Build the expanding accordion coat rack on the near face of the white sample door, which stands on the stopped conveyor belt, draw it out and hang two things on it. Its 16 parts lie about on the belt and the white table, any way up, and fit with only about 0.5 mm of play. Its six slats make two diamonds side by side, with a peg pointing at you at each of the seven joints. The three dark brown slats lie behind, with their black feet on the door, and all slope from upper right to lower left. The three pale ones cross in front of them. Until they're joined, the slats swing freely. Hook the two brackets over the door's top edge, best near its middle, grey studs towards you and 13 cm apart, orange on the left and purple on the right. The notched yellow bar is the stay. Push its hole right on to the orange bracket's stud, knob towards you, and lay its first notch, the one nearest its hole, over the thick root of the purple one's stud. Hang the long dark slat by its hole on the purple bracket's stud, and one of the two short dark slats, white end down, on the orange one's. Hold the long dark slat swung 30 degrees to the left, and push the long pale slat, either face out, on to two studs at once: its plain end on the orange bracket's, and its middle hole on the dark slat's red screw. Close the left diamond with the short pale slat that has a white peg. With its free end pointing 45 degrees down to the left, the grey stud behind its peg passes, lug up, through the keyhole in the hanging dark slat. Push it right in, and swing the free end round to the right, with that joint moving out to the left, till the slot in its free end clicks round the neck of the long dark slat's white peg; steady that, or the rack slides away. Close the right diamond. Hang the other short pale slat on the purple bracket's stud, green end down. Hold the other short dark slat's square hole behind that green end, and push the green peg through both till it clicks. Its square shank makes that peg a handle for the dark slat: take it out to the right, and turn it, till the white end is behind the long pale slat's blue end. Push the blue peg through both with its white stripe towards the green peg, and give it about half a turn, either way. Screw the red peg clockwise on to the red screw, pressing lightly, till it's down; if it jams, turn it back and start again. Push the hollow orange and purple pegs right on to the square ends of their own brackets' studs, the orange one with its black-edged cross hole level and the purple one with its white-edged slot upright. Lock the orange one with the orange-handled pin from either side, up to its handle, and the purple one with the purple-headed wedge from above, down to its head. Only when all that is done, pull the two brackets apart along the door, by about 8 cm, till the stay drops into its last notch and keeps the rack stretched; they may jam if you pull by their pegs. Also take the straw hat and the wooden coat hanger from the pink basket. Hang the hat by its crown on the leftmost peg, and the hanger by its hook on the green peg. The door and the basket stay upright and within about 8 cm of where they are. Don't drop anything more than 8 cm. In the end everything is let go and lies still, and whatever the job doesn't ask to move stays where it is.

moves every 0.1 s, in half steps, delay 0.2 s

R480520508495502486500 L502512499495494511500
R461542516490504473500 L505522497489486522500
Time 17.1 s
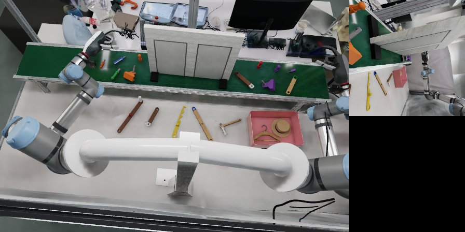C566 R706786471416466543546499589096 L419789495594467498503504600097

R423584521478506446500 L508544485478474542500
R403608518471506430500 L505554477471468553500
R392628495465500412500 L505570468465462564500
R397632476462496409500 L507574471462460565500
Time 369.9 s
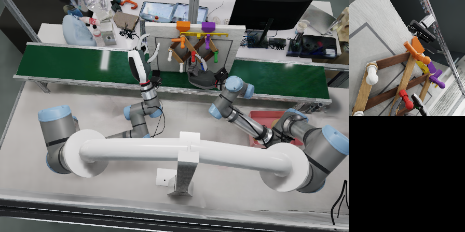C566 R528788467480470593421561503013 L476738453567444550426445538051

R502504499500500518492
R502504499500500508492
hold
hold
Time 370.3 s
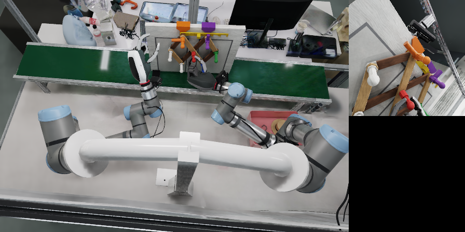C566 R528788467484467593414551503013 L476738453567444550426445538051

hold
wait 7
R500502502500500510492
R500502502499500520492
R497500503500500543492
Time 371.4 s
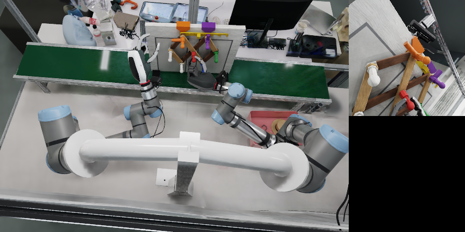C566 R528788467484467593413550503013 L476738453567444550426445538051

R498500501501500558492
R500500502502498568492
R500500500502498568492
R500500502503500566492
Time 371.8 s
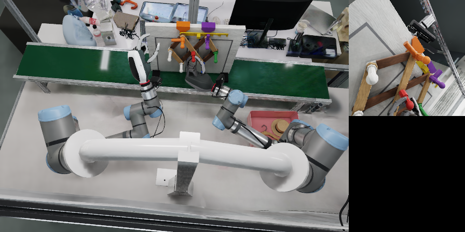C566 R528788467495463593402520503013 L476738453567444550426445538051

R500500502501500568492
R501500502501500566492
R501500502501498568492
R500500502502500554492
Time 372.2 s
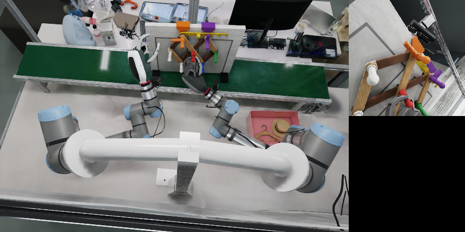C566 R528788468511463592403478503013 L476738453567444550426445538052

R500500502500500543492
R498500501499500520492
R498500500500500508492
hold
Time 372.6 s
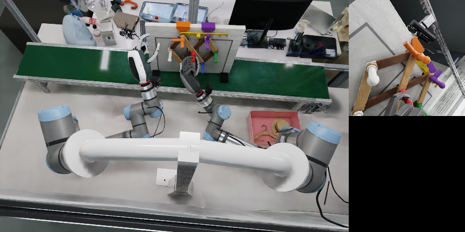C566 R529788468521467592413451502013 L476738453567444550426445538052

hold
hold
hold
R500500502500500510492
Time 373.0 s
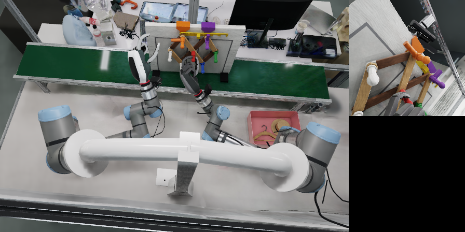C566 R528788468521467592413451502013 L476738453567444550426445538052

R498500501501500521492
R498500501501500541492
R498500501502500554492
R498500501502498562492
R498500501502500562492
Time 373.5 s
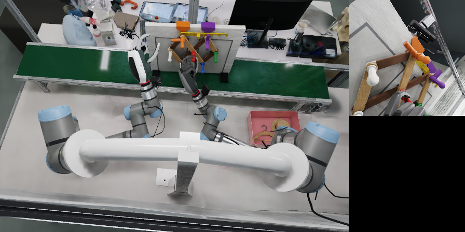C566 R529788468528471592425434502013 L476738453567444550426445538052

R498500501502500562492
R498500501500500562492
R498500501502498562492
R500502502500500562492
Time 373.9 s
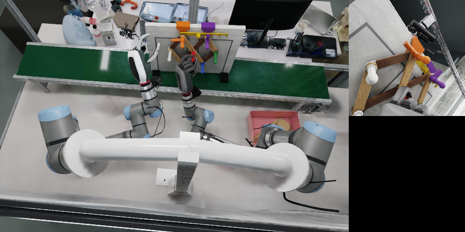C566 R528788468536483591456410501013 L476738453567444550426445538052

R498502501501500549492
R498502501499500539492
R498502501500500518492
R498502501500500508492
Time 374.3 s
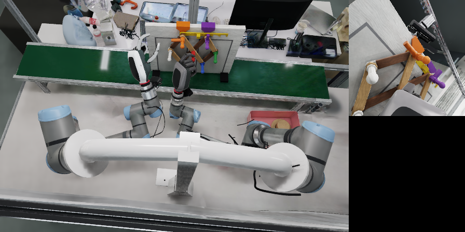C566 R528789468540494592486401500013 L476738453567444550426445538052

hold
hold
hold
hold
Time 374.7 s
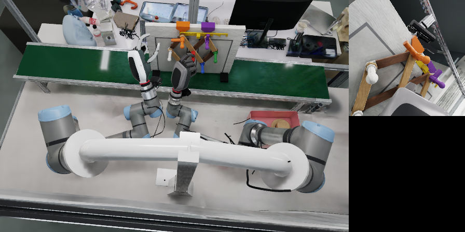C566 R528789468540495591490401499013 L476738453567444550426445538052

R498500501500500510492
R498500501499500520492
R498502501499500539492
R498502501501498549492
R498502501501498548492
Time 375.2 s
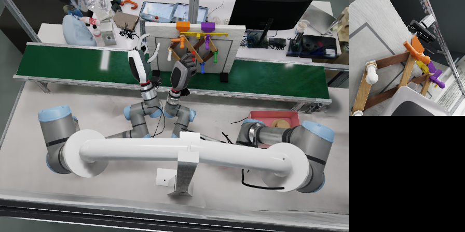C566 R528789468541499591500400499013 L476738453567444550426445538052

R498502501500498537492
R498500501500500518492
R496500501498500508493
hold
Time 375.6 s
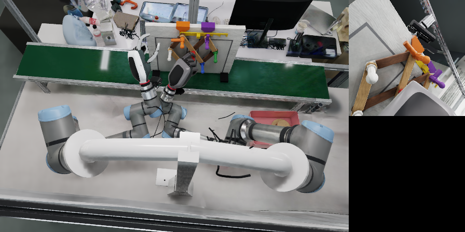C566 R528789468539509592525403499012 L476738453567444550426445538052

hold
hold
R500500500500500500540
R500500500500500500540
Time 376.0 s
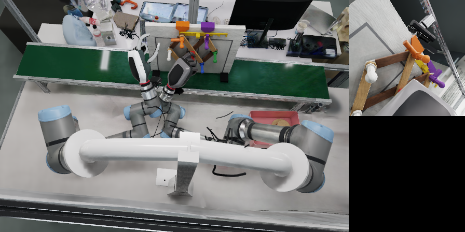C566 R528789468539509592525403499012 L476738453567444550426445538052

R500498500500500500537
R500498500500500500518
R500498500500500500510
R502500500502500500505
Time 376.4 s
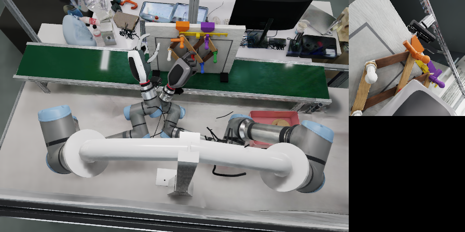C566 R528789468539509592525403499049 L476738453567444550426445538052

hold
hold
R498494500
R498496500
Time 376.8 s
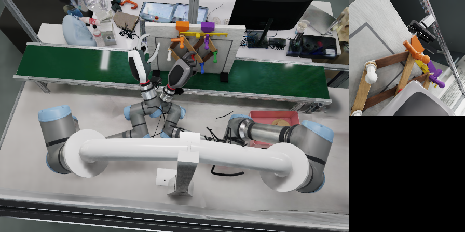C566 R528790468539509592525403499049 L476738453567444550426445538052

hold
hold
hold
hold
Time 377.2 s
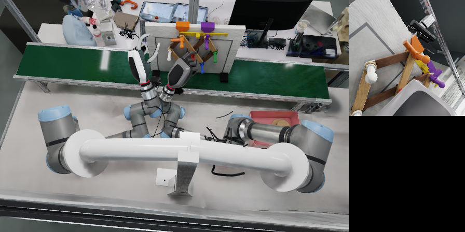C566 R528789468539509592525403499050 L476738453567444550426445538052

R501500488
R499500477
R499502451
R498506432
R499506432
R500506447
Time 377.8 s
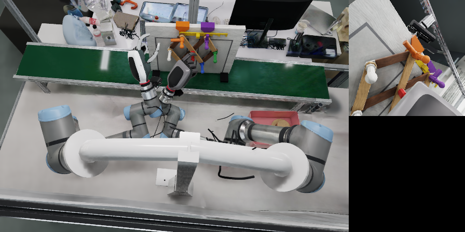C566 R528788461539508592525403498050 L476738453567444550426445538052

R500506473
R499504487
R499506498
R500504498
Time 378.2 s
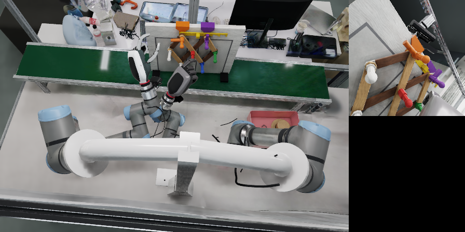C566 R528788455539508592525403498050 L476738453567444550426445538052

R500504498
R500504498
R500504500
R500504500
hold
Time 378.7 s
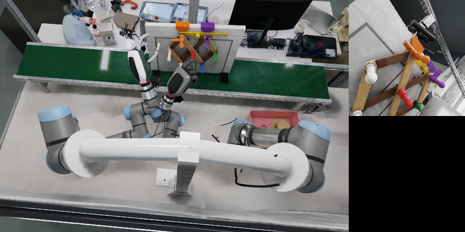C566 R527789455539509592525403498050 L476738453567444550426445538052

hold
hold
hold
R496488489499502487535 L506492501504500509534
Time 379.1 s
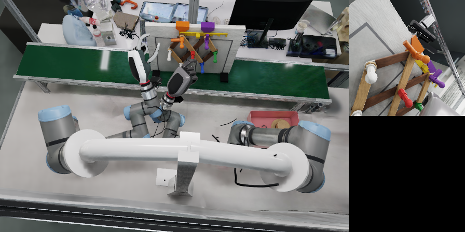C566 R528789455539509592525403499050 L476738453567444550426445538052

R491478477498506475535 L512484503508502516534
R488456462500508447519 L519476505513504534520
R487444460502510431505 L524476510514508544506
R490438465506504415500 L526488519513508559505
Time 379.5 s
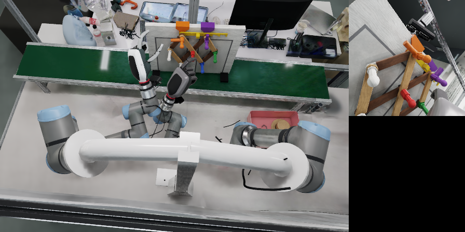C566 R526786452543504590511401499081 L478736454572449547432437536080

R489442477507502415500 L527502525510510564505
R495440485507492415500 L528516537507508576505
R497438487507488417500 L531520544508508582505
R506422491504478421500 L542512551514508591500
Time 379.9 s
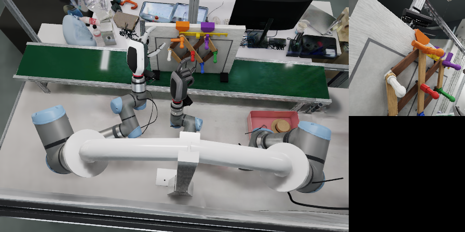C566 R524775446539478589458409495081 L483736458589479540464413534080

R512408494502474422500 L550500549517510594500
R526384510496470427500 L561480539522514598500
R534372522492470430500 L563472527525518596500
R547372554481472434500 L561472520524520598500
